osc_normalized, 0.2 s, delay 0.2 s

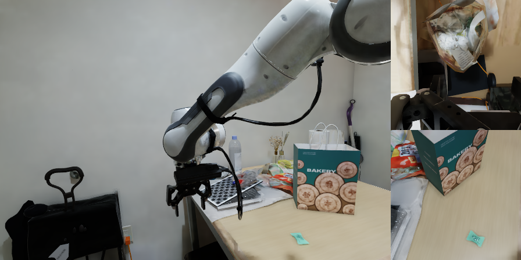R 692 146 125, 1 -1 -100, 29 96 -1, 88. Camera 187 468 486, 80 -58 -14, -59 -81 -6

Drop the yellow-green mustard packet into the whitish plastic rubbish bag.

done
